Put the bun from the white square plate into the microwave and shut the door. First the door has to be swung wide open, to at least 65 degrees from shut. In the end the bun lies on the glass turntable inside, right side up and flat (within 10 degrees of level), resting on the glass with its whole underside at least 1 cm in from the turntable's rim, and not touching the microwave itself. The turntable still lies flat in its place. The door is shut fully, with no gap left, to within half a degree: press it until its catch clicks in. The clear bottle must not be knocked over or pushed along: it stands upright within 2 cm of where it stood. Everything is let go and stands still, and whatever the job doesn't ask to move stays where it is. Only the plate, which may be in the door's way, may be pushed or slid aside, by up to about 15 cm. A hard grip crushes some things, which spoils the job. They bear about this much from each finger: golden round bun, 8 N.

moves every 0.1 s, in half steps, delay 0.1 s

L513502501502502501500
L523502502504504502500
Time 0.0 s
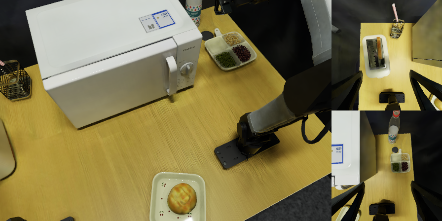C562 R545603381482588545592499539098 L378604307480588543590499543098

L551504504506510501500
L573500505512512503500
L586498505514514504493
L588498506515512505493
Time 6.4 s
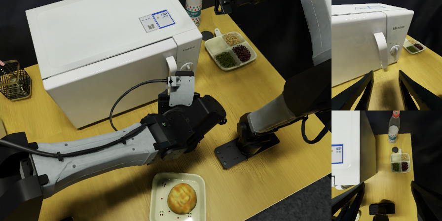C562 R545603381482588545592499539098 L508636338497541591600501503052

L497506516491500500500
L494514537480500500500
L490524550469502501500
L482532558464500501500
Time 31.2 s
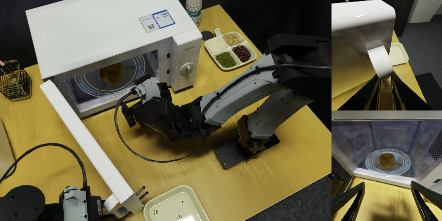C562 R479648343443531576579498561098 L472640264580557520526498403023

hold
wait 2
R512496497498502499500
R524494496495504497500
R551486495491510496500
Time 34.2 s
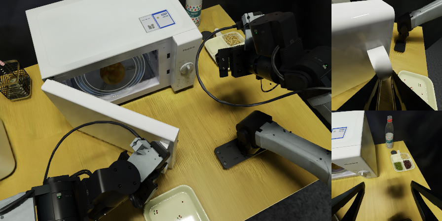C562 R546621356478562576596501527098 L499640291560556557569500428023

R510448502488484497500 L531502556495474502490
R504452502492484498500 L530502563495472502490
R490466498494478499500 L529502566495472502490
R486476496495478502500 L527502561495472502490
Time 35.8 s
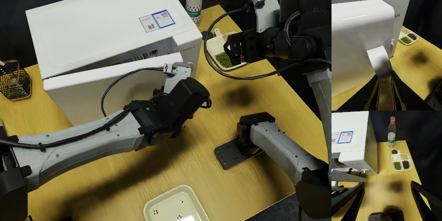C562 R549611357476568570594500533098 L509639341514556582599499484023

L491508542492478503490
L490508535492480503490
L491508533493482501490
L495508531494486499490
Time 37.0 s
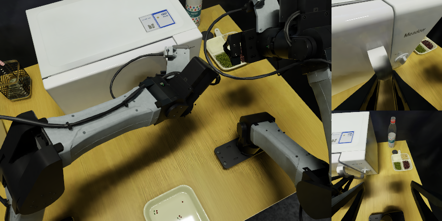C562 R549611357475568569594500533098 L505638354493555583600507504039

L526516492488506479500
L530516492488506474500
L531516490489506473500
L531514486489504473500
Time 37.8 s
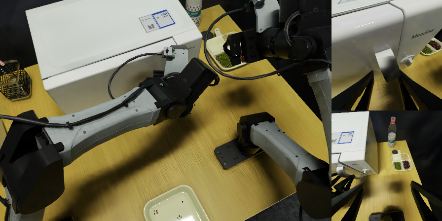C562 R549611357475568569594500533098 L503638354489553584599510506051

L534454428492508479500
L535440435494506475500
L530434446495504473500
L527438455495504473500
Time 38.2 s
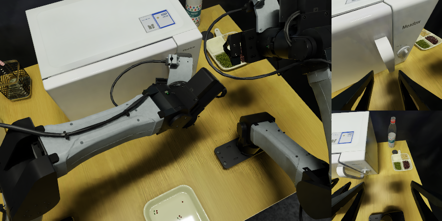C562 R549611357475568569594500533098 L505636346489554583599513505051

L529442463496504471500
L528444464496506471500
L530446468497506470500
L531450471497506470500
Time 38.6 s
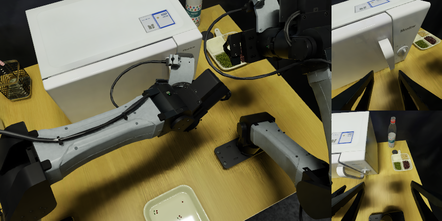C562 R549611357475568569594500533098 L504633342487554583599514506051

L531450471497506470500
L531450471495506469500
L531448471495506469500
L531450472495506469500
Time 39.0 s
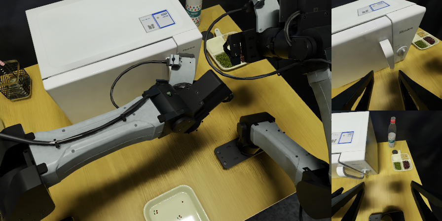C562 R549611357475568569594500533098 L505631341487554583599514506051

L530456474497506470500
L529462476496506471500
L530466479494506471500
L529466480494506471500
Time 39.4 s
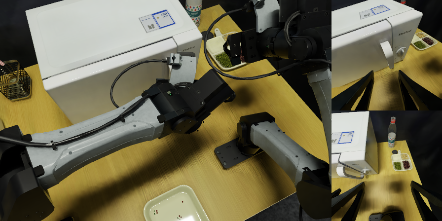C562 R549611357475568569594500533098 L505629340487554583599514506051

L531466481495506469500
L528472482495508473500
L525486485492508479500
L520502490491506487500
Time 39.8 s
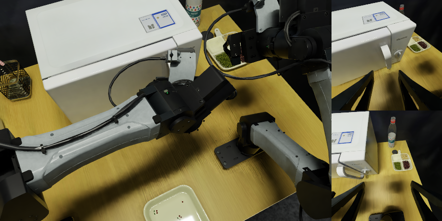C562 R549611357475568569594500533098 L506624339491553584600507506051

L518512495493506492500
L511516496494504499500
L505516498
L502514501
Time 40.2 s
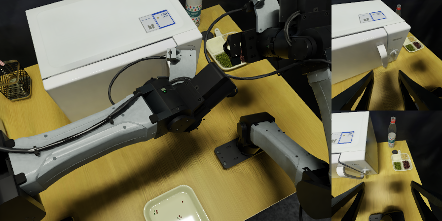C562 R549611357475568569594500533098 L508623338497556583600500504051

L500512500
L499512502
L499512502
L499510502
L499510502
L499510502
L499508502
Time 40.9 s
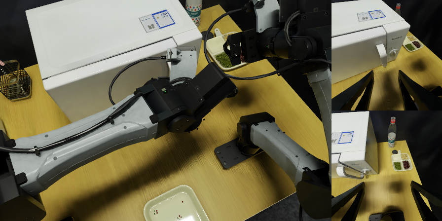C562 R549611357475568569594500533098 L509624337497557582600500503051

L497504501
hold
hold
hold
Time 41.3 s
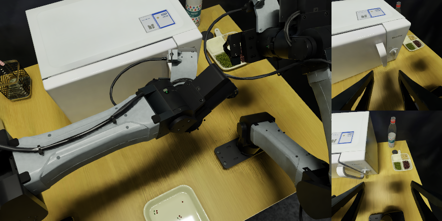C562 R549611357475568569594500533098 L509625338497557582600501503051

hold
hold
hold
hold
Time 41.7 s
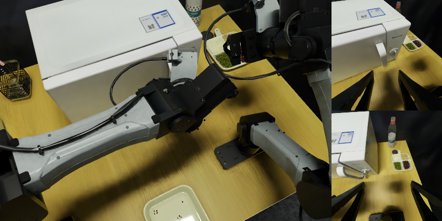C562 R549611357475568569594500533098 L509624338497557582600501503051

hold
hold
hold
hold
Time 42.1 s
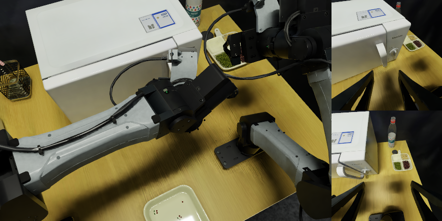C562 R549611357475568569594500533098 L509624338497557582600501503051

hold
hold
hold
hold
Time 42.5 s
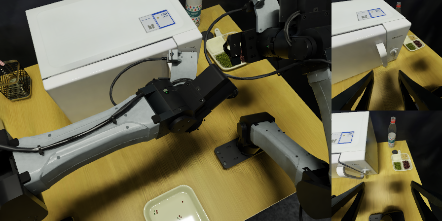C562 R549611357475568569594500533098 L509624338496557582600501503051

done
